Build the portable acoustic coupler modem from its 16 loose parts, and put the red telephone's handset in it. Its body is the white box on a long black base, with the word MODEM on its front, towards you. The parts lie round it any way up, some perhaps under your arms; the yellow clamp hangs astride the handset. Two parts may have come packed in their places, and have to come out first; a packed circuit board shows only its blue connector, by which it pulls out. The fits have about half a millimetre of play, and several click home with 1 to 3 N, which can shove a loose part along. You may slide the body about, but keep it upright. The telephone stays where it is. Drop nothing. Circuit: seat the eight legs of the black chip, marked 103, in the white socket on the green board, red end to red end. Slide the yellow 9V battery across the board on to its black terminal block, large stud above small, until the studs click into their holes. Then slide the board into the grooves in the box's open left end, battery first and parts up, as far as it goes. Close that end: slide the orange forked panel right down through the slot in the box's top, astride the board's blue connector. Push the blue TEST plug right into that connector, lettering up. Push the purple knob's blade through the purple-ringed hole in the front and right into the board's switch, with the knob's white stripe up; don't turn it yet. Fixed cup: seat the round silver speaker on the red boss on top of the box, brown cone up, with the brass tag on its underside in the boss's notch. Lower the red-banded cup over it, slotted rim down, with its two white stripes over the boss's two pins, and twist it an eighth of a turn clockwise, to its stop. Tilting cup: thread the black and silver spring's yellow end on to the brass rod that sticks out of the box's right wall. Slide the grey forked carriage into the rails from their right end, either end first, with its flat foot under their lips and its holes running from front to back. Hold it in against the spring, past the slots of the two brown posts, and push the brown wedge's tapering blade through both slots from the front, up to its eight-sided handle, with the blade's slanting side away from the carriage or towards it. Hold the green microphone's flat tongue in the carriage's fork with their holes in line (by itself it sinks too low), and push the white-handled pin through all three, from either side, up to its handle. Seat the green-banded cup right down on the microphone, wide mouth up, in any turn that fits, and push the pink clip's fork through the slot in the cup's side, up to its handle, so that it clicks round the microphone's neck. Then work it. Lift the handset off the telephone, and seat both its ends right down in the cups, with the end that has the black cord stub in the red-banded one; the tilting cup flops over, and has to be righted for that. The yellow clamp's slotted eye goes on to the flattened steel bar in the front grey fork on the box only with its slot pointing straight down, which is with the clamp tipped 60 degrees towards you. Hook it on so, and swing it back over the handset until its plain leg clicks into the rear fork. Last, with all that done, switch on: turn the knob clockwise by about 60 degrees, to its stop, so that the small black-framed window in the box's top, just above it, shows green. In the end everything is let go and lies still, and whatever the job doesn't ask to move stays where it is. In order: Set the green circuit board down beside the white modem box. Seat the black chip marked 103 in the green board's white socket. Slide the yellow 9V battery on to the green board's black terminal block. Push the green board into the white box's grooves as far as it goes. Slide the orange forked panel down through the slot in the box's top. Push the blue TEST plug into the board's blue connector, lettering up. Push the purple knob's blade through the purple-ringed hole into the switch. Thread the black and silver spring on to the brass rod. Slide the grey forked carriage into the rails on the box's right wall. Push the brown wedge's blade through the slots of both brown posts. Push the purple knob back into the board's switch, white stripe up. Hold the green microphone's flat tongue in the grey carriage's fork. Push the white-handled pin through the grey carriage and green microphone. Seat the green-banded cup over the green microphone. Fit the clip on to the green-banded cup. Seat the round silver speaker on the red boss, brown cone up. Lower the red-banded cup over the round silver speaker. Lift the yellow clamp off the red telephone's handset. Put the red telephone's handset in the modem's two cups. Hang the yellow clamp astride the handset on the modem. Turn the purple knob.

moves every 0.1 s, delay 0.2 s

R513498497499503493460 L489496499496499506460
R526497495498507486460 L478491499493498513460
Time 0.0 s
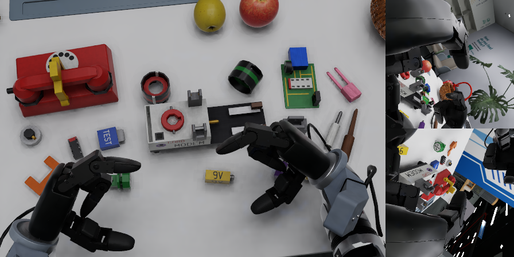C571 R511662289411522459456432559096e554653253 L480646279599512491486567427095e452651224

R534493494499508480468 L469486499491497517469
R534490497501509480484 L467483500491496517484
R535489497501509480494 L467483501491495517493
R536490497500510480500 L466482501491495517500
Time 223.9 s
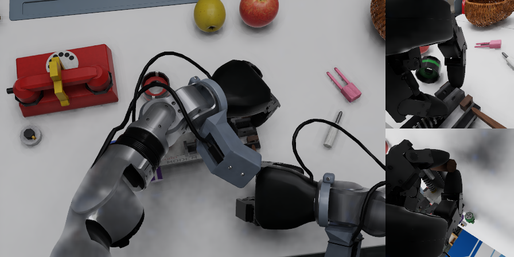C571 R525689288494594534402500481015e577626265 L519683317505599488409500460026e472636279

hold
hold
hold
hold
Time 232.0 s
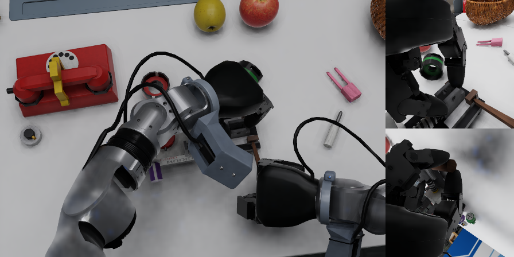C571 R526690290493593536402501479015e577626265 L516683317505599487408499460025e470636278

R498498507
R499498508
R499498506
R499498505
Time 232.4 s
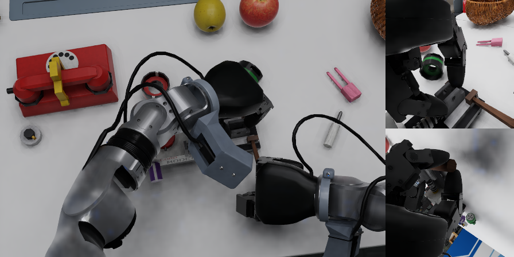C571 R526690291493593536402501479015e577627266 L516683317505599487408499460025e470636278

R498498504
R498498504
R499498503
R499499503
R499499503
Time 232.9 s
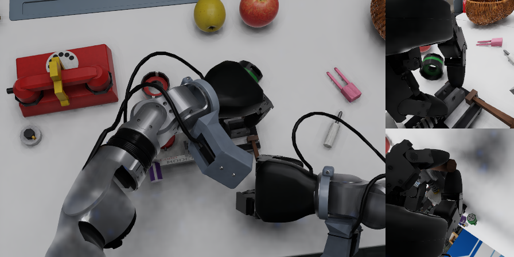C571 R526690291493593536402500480015e576627266 L516683317505599487408499460025e470636278

R499499502
hold
hold
hold
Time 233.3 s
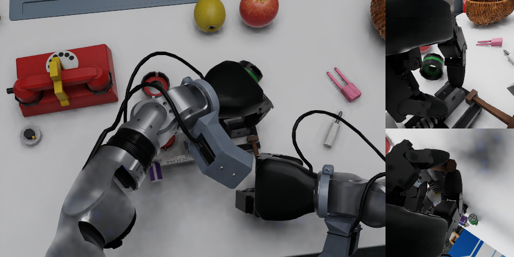C571 R525690292493593536402500480015e576627266 L516683317505599487408499460025e470636278

R499499504501500500508
R499499508
R499500510
R499501510499500500500
R499501506
R499501505
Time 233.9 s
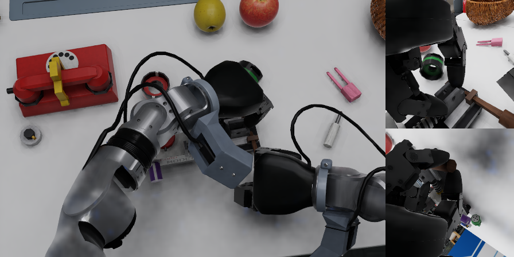C571 R525689295493593537402500480015e575627268 L516683317505599487408499460025e470636278

R499501505
R499501506
R499500508499500500500
R499499509
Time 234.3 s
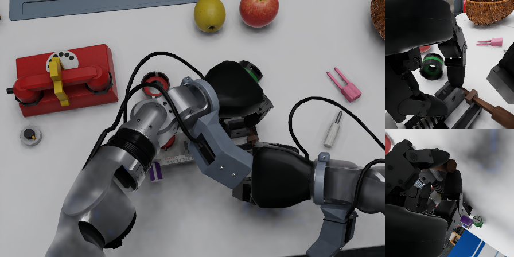C571 R524690296492593536402500480015e574627269 L516683317505599487408499460025e470636278

R499499509
R499499506
R500499505
R500499504
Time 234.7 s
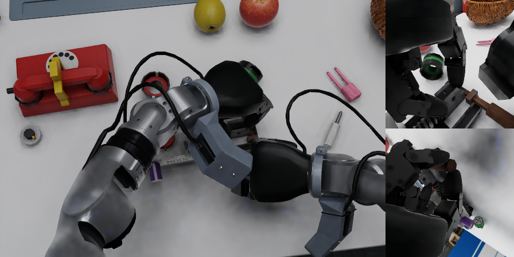C571 R524690298492594534402500479015e573627270 L516683317505599487408499460025e470636278

R500499504
R500499504
R500499503
R500499503
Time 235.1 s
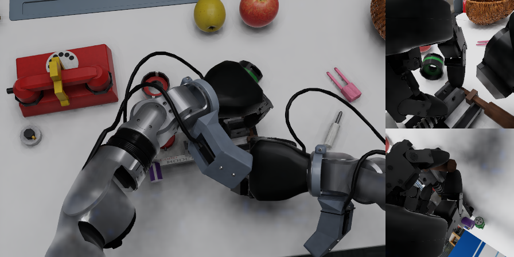C571 R524690298492594534402500479015e573627270 L516683317505599487408499460025e470636278

R501499502
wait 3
R500499503
R500499506500499500500
R500499507
R500501506498499499500
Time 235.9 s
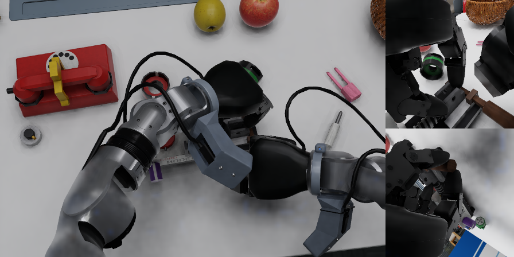C571 R523689300492593535402499479015e573627271 L516683317505599487408499460025e469636278

R500501506498499499500
R499501507498499499500
R499500506
R500500504 L502500499
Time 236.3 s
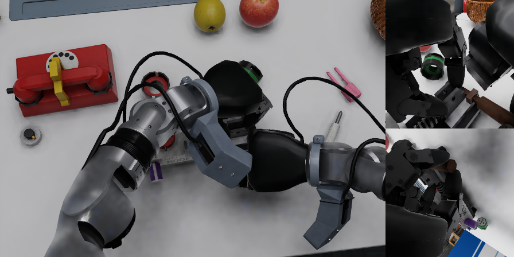C571 R523689302492594534403500477015e572627273 L516683317505599488408499460025e469636278

R500500503 L502500499
R500500504 L502500499
R500499505501500500500 L502500499
R500499505 L502500499
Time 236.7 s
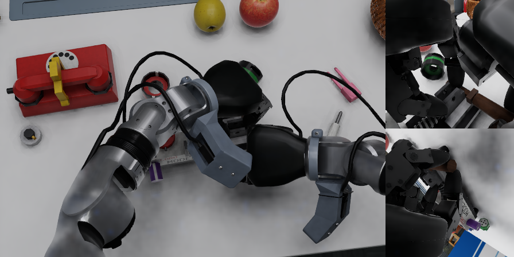C571 R523689303492594533403500477015e571627274 L516683317505599488408499460025e469636278

R500499504 L502500499
R500499504 L502500499
R499499503 L502500498
R499499503 L502500498
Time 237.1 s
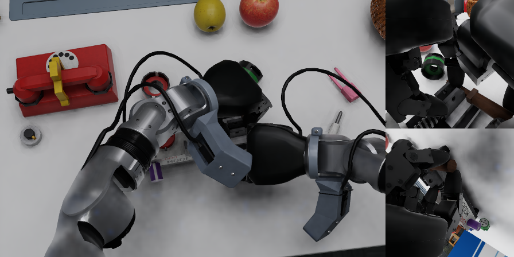C571 R523689303492594533403499477015e570627274 L515683317505599488408499460025e469636278

R499499503 L502500498
R500499503 L502500498
R500499503 L502500498
R500499502 L503500498
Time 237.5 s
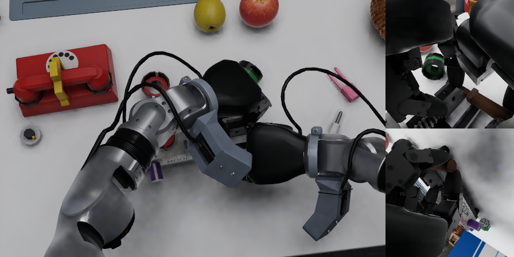C571 R523689304492594533403499477015e570627274 L515683318504599488409499459025e469637278

R500499502 L503501497
L503500497
L503500497
L503500497
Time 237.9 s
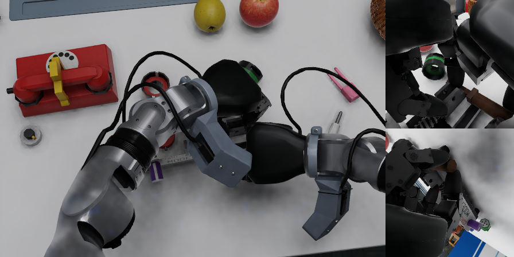C571 R523689304492594533403500477015e570627274 L515683318505599488409499459025e469636278

L503500497
L503500497
R500500500500500500519 L501500499500500500520
R500501500500499500519 L500500501500500500520
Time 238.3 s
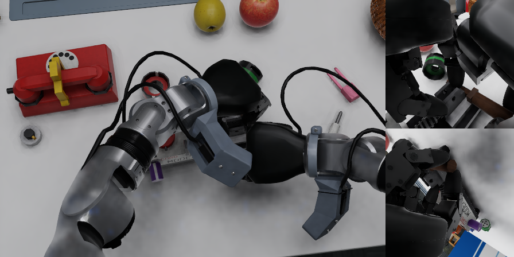C571 R523689304492594533403500477015e570627274 L515683318504599488409499459025e469636278

R501501500500499500514 L500500501500500500514
R501507489495498499510 L500500500500500500511
R502503485494498498508 L500492501500500500509
R502496484494498498507 L500484501500500500509
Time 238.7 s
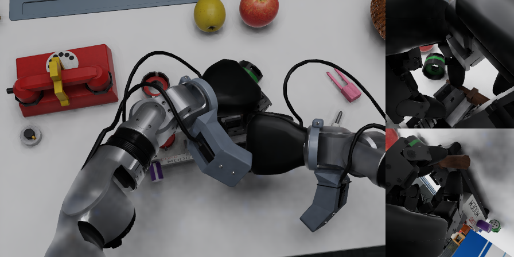C571 R523687308491592538402499479024e570626274 L515683318505599488409499459031e469637278

R501489484494502500506 L500477501499495497508
R500485486494507503505 L506470501499490493507
R506486483494512504505 L503466504499485490506
R511488479493515505505 L500464507500482489505
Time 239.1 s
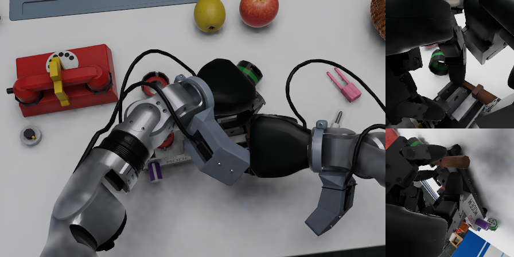C571 R524684306494593536402500482025e573624272 L512681317502599484412494453036e465638276

R519489474493515505505 L493465507500483488500
R523488471494514505500 L489465506500484488500
R519491475495510504500 L490471505501489490500
R506495483496504503500 L486474503502489490500
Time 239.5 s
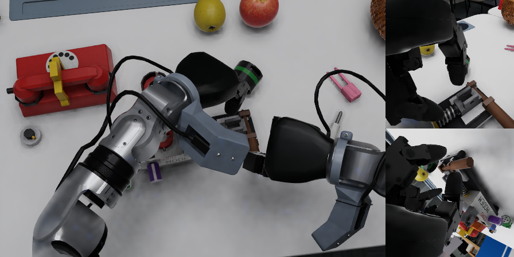C571 R532679300497594533400497501026e579620266 L506675318512597480426496433037e459642272

R497500489496500503500 L478476501502488490500
R498503490496500501500 L477476501503489490500
R500504491496500501500 L477477500503490491500
R500504491496500501500 L475480498503490491500
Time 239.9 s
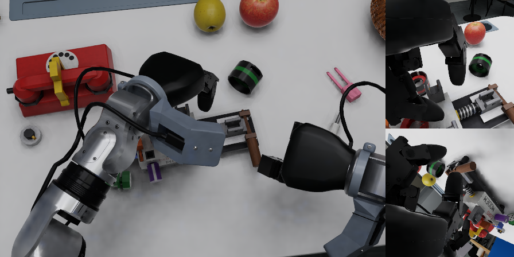C571 R533676298496594533400494505026e581617262 L496671317521596480438497422037e452644266

R500505490495500500500 L472484498503490493500
R500504492496499500500 L467489497503488494500
R500503494 L466493494502488494500
R500503496 L468492492503489494500
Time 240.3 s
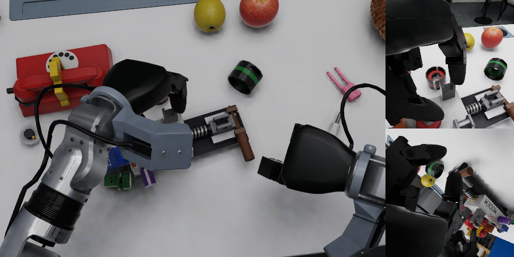C571 R533677297496595531400494505026e582617262 L486669314529594481448499414038e446645259

R501501499 L464497490501487495500
R500501500 L462502487500485495500
L468501487502487493500
L474498490505487492500
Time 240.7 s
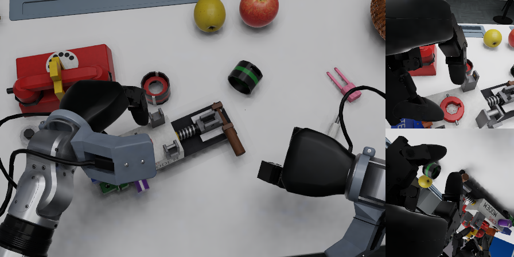C571 R533677295496596529400494505026e582617261 L473673307536591481463495407038e441645249

L475502490505486493500
L481501492505488494500
L486504494504488495500
L491506497504487494500
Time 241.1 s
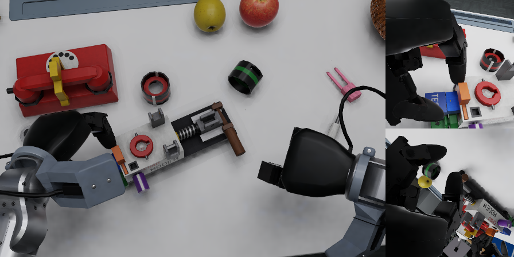C571 R533677296496596529400494505026e582617262 L464677301544589486479495402038e439646238

L493505499504488495500
L496505501504489496500
L499504503504491497500
L501501504504494497500
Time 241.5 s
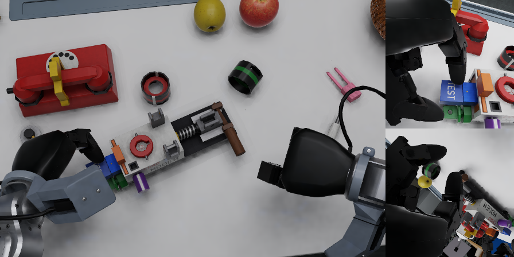C571 R533677296496596529400494505026e582617262 L461682298550586492494495400038e441647233

L502503503503495498500
L502505502502494498500
L502506502501494498500
L503508500500495498500
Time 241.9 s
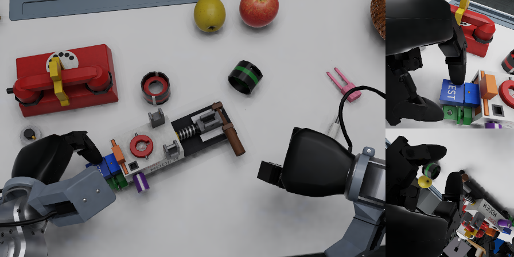C571 R533677296496596529400494505026e582617262 L461682300552585497499497400037e443648232

L504510499499495498500
L504511499499494498500
L503511497498496499500
L503510495497498499505
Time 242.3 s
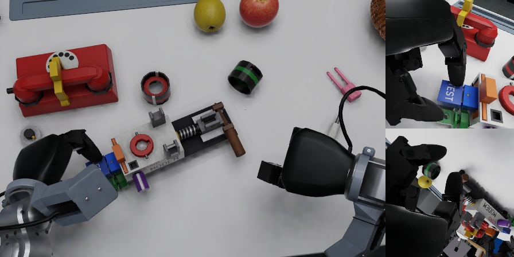C571 R533678296496596529400494505026e582617262 L461683301554584502504500400035e444649232

L503508494497498499505
L503508494497498499505
L503508494497498499505
L502508494497499499505
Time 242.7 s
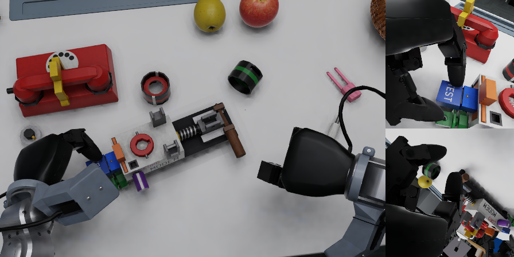C571 R533677296496596529400494505026e582617262 L461683301554584503505501400035e444649232

L502508494497499499505
L502508494497499499505
L503508494497499499505
L502508494497499499505
L502508494497499499505
L502508494497499499505
L502508494496499499505
L502508494496499499505
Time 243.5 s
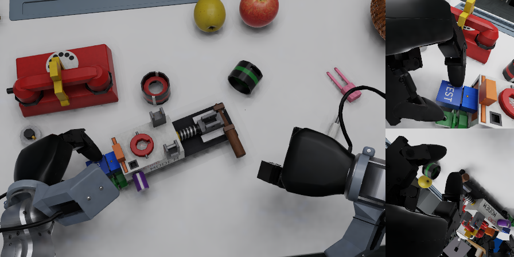C571 R533677296496595529400494505026e582617262 L461683301554584503505501400035e444649231

L502495489499506503537
L501483485502512506537
L501478485505518508532
L500477491509519509520
L503476498513521508513
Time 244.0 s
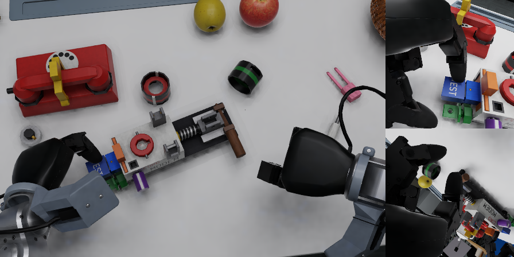C571 R533677296496595529400494505026e582617262 L460682295548587494494496400059e441646230

L504478498514522508509
L504484498513522507507
L503488498512522507506
L503491498512521507506
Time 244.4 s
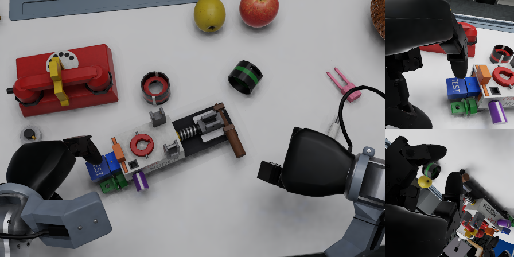C571 R533677296496595529400494505026e582617262 L460677293536593492470503405067e437642229

L504492498512522507505
L505494498511522507505
L505496498511522507505
L505497498511522507505
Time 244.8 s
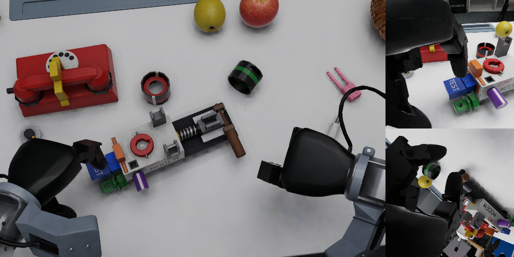C571 R533677296496595529400494505026e582617262 L459676291523597492447506415068e433638231

L504498497510522507505
L504498498510522507500
L505499498510522507500
L505500498509523506500
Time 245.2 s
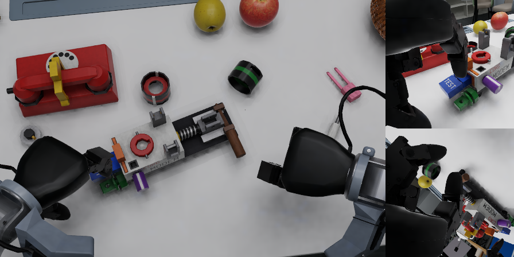C571 R533677296496595529400494505026e582617262 L459678289510599496427505431068e431636234

L505501498509523506500
L505502498509522506500
L505503498508522507500
L505504498508522507500
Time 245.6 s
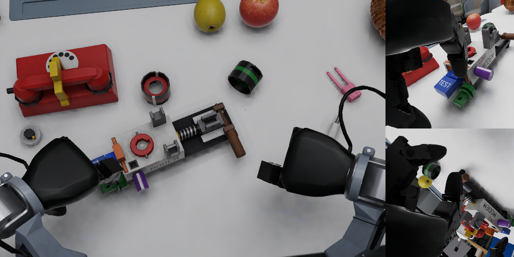C571 R533677296496595529400494505026e582617262 L459680289499600503412500452068e431634238

L505506499508523507500
L504508498506517504500
L504508499504511501500
L505507499503507499500
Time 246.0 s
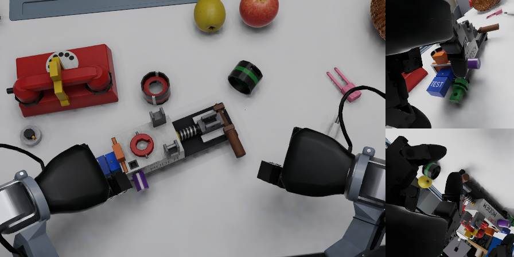C571 R533677296496595529400494505026e582617262 L458683288488599512404492474068e431634241

L506505501503506498500
L506504502503505498500
L507503502502505498500
L507503502502505498500
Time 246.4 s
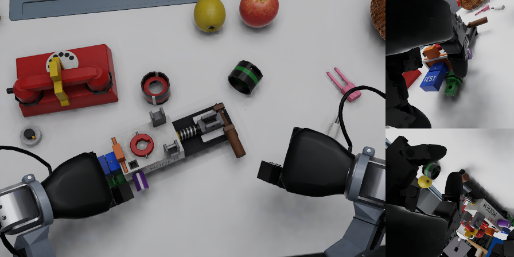C571 R533677296496595529400494505026e582617262 L458687287486598514403489480068e431635242

L506501502502504497500
L506499502502503496500
L506496502502502496500
L507495503502501496500
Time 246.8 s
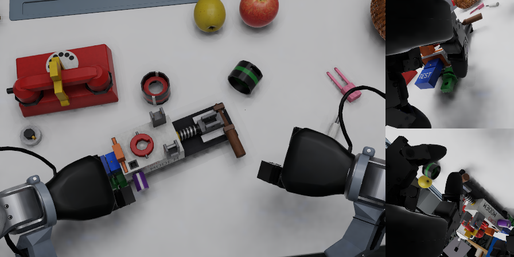C571 R533677296496595529400494505026e582617262 L458689287485598515402488482068e432636243

L507494502501501496500
L507494502501501496500
L506495502501501496500
L504496502501501497500
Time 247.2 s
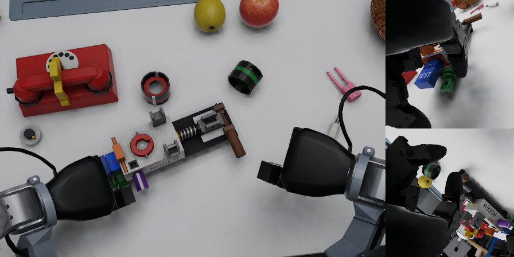C571 R533677296496595529400494505026e582617262 L458689287487598515402489483068e432636243

L503498501
hold
hold
hold
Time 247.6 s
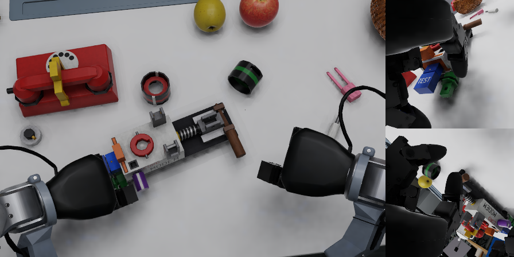C571 R533677296496595529400494505026e582617262 L459688288489598516402492484068e432636243

hold
L500504501
L500508501
L499512500
L498514499
L498511499
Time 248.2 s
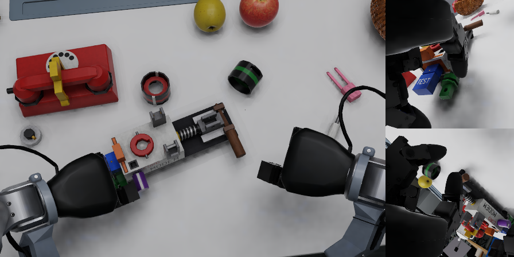C571 R533677296496595529400494505026e582617262 L460690288491598516402493483068e433637244

L498509499
L498508498
L499507499
L499505499
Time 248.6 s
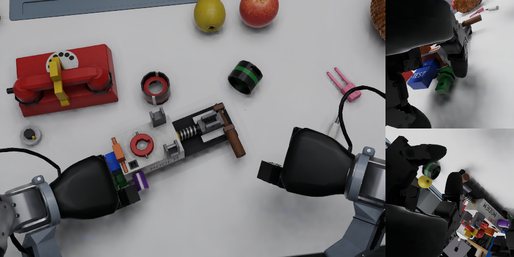C571 R533677296496595529400494505026e582617262 L460692288490598516402493483068e433638244

L499504499
L497503501
L494502505
L493502506
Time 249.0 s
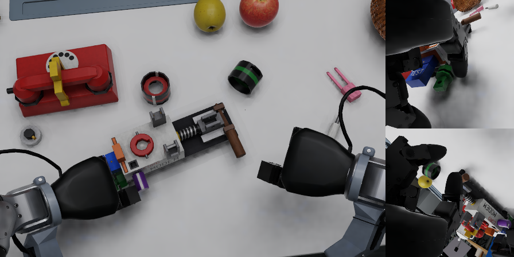C571 R533677296496595529400494505026e582617262 L460693289490598517402493483068e434638245

L492503505
L496500500
L499497496
L501491495
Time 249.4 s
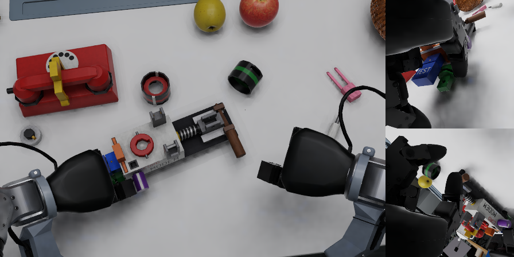C571 R533677296496595529400494505026e582617262 L458693291490598517402493483068e434638247

L501486496
L501483497
L501483497
L501489497
